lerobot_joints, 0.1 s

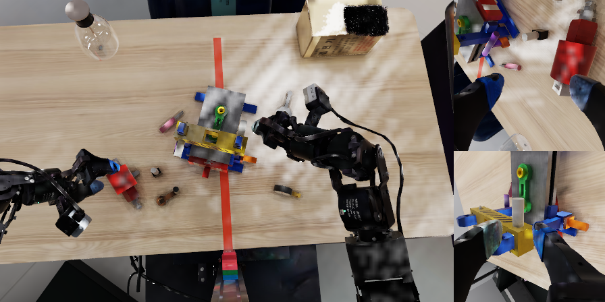R joints 10 20 -8 96 65 -26 -65, 325 -78 162, 42 59 -69, -20 -68 -70, 28. L joints -11 -62 30 72 66 -3 -62, 255 229 113, 20 -63 -75, -38 65 -66, 65. Camera 154 1 750, 22 -2 -98, -5 -100 1
{"right_j1.pos": 10.0, "right_j2.pos": 20.1, "right_j3.pos": -8.3, "right_j4.pos": 96.2, "right_j5.pos": 65.1, "right_j6.pos": -25.9, "right_j7.pos": -65.5, "right_grip.pos": 30, "left_j1.pos": -11.5, "left_j2.pos": -61.7, "left_j3.pos": 29.9, "left_j4.pos": 72.1, "left_j5.pos": 65.8, "left_j6.pos": -2.6, "left_j7.pos": -61.6, "left_grip.pos": 69}

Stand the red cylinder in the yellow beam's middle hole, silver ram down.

{"right_j1.pos": 9.6, "right_j2.pos": 19.1, "right_j3.pos": -7.6, "right_j4.pos": 96.5, "right_j5.pos": 64.3, "right_j6.pos": -25.9, "right_j7.pos": -65.5, "right_grip.pos": 30, "left_j1.pos": -22.2, "left_j2.pos": -57.5, "left_j3.pos": 35.6, "left_j4.pos": 64.6, "left_j5.pos": 74.7, "left_j6.pos": -4.4, "left_j7.pos": -69.3, "left_grip.pos": 70}
